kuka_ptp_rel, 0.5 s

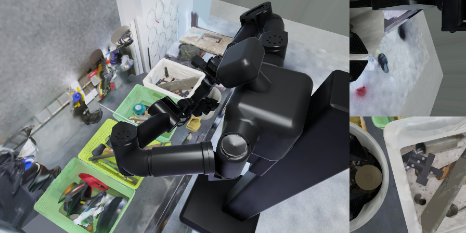R joints -81 -78 104 -160 -141 -10 -84, 235 -194 121, 19 -5 -98, -26 -97 0, 49. L joints 90 149 62 -124 52 1 -20, 150 -154 152, -44 -77 -46, -83 55 -11, 9. Camera 28 504 998, 26 -48 -83, -88 -48 0

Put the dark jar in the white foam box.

R: PTP_REL {A1 3.63, A2 1.78, A3 3.59, A4 4.18, A5 6.77, A6 0.05, A7 3.29}
R: GRIP(49.3)
L: GRIP(0.0)
